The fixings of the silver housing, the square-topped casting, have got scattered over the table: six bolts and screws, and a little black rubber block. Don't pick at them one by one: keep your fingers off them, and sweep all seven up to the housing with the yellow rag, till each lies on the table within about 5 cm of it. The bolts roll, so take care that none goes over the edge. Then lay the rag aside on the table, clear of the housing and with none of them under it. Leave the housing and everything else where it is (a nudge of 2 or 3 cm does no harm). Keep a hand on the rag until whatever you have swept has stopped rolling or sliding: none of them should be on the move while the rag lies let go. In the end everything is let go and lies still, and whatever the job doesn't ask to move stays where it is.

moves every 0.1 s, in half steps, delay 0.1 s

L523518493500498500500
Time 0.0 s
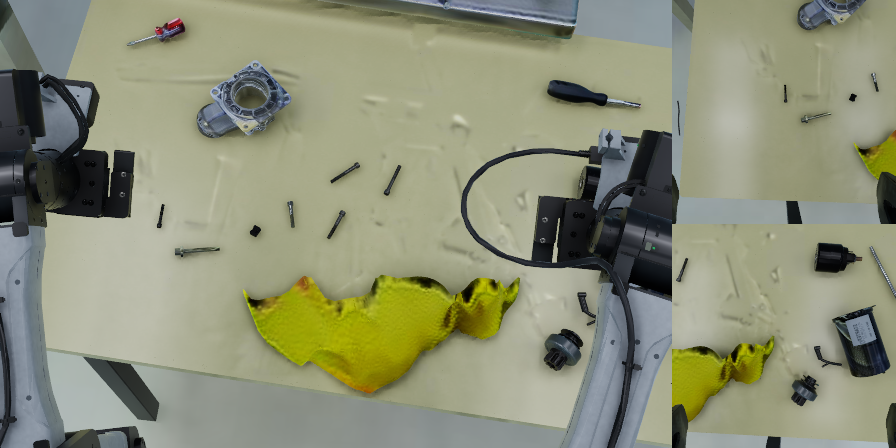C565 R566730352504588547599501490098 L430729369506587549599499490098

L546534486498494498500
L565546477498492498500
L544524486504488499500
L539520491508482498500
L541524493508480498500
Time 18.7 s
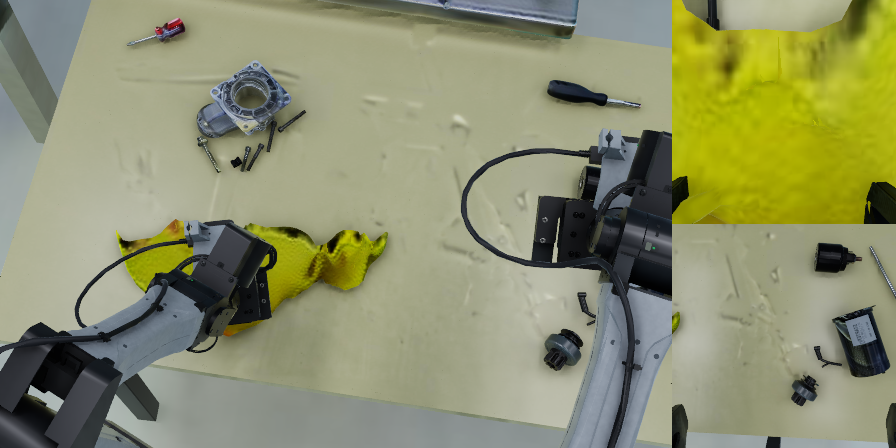C565 R566730352504588547599501490098 L460804362498591542599497512082

L505496505
L503496505
L503496505
L503496505
L503496505
L503496505
L503496505
L503496505
L503496505
L503496505
L503496505
L503496505
L501496506
L501496506
L501496506
L501496504
L501496504
L501498504
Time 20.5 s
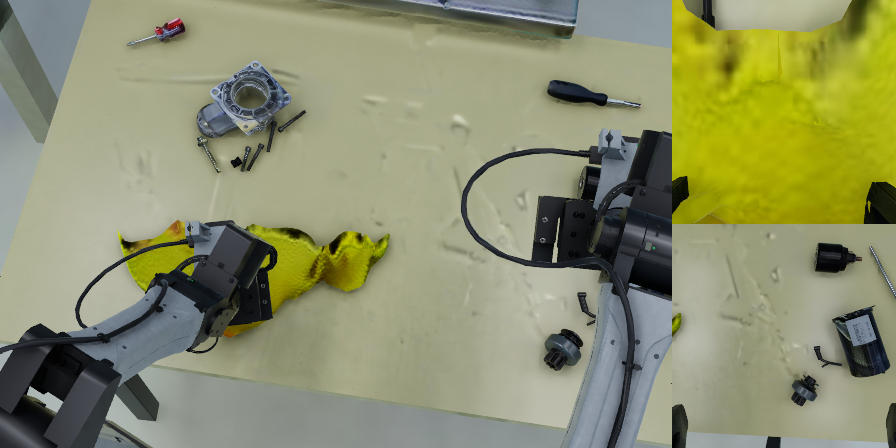C565 R566730352504588547599501490098 L460804362499591542599496511082

L501498504
hold
hold
hold
hold
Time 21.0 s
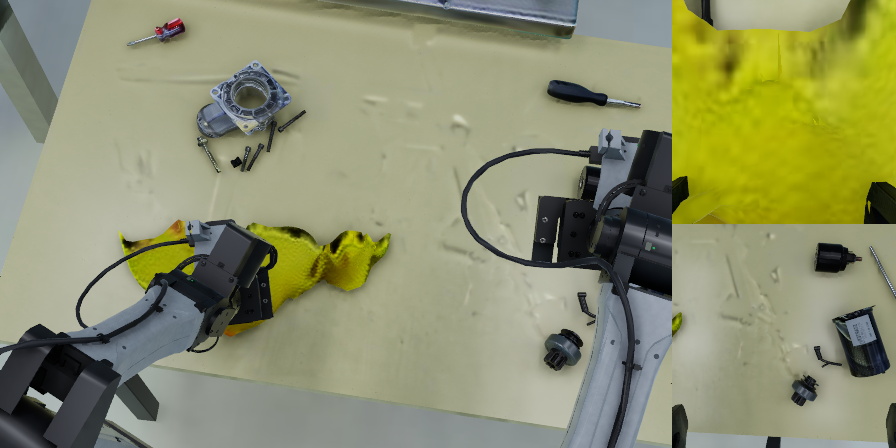C565 R566730352504588547599501490098 L461803362499591542599496511082

hold
hold
hold
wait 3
L493502522
L487502544
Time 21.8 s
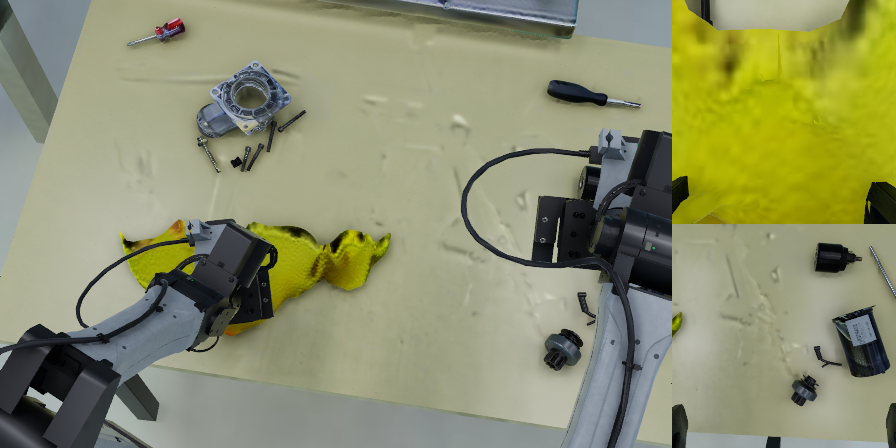C565 R566730352504588547599501490098 L461803362499590543599496511082

L476504567498508502500
L467506575498512502500
L459506575498524502500
L459506573498532500500
L474508547498528500500
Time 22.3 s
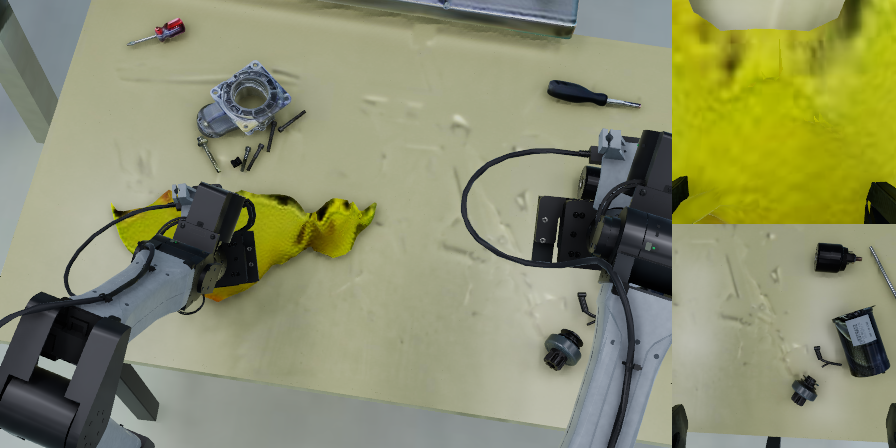C565 R566730352504588547599501490098 L454803376500590543599496510082

L473508545498536500500
L469508546496544501500
L472508541498538500500
L464510543498544500500
L467512538496554501500
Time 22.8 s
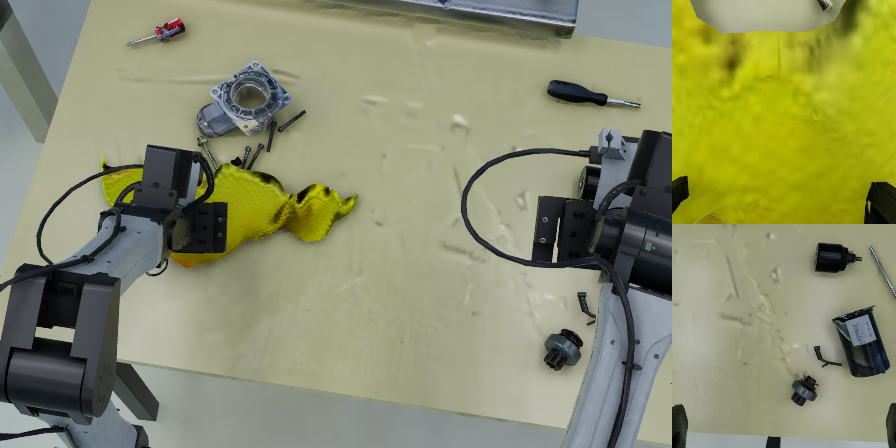C565 R566730352504588547599501490098 L446802388506590543600497493082

L465512545496562499500
L462510543496564499500
L483512516494550499500
L497516503491548498500
L499518496491544496500
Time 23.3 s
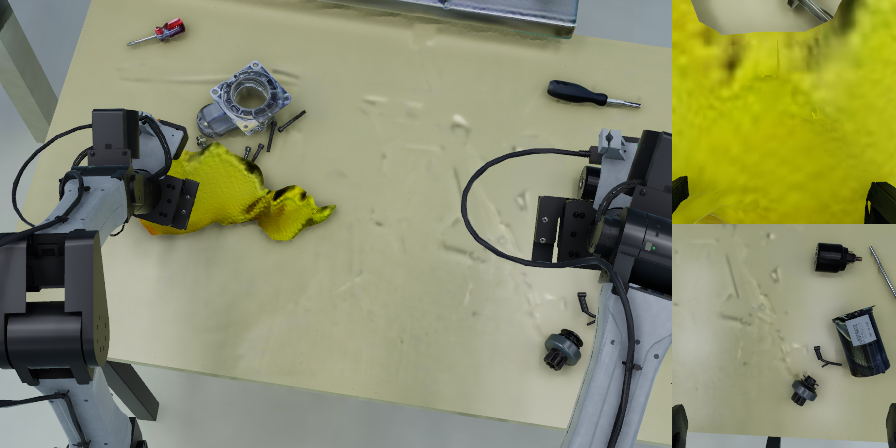C565 R566730352504588547599501490098 L438801399516590542594499466082

L499514496491534496500
L500508490491522496500
L508496482491514496500
L512486481492510493500
L508474480492508493500
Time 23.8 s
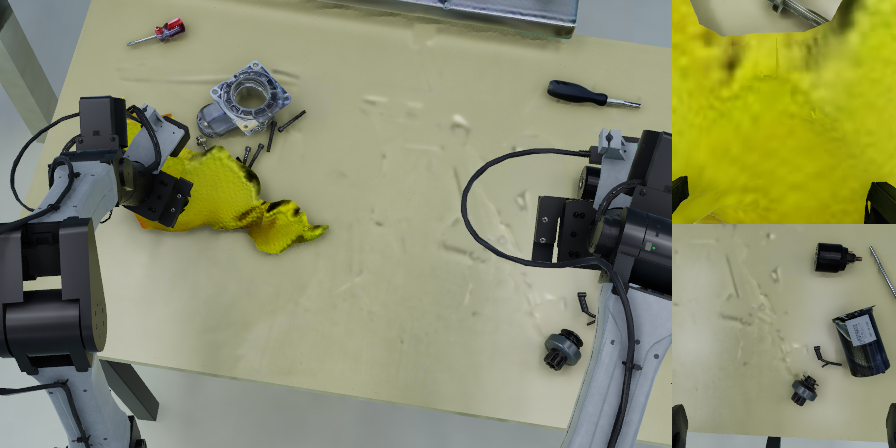C565 R566730352504588547599501490098 L437801400521590537588499453082

L505464478494506493500
L504466481497504495500
L504472483497504495500
L503484487497502495500
L503492487497502495500
